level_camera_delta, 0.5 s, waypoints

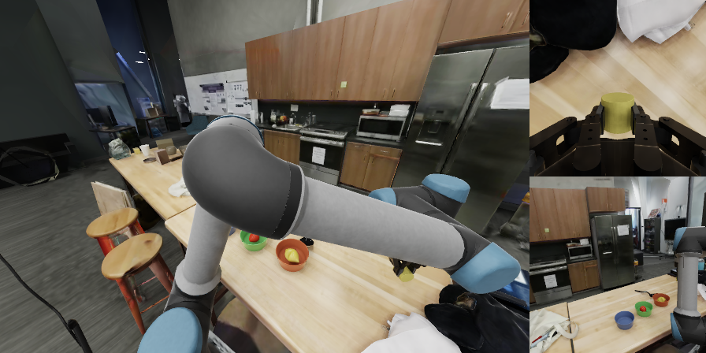R 393 498 342, -1 100 0, -100 -1 -2, 26. Camera 576, -2 44 90, 100 5 0

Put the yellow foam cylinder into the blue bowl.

R416480620500500499474
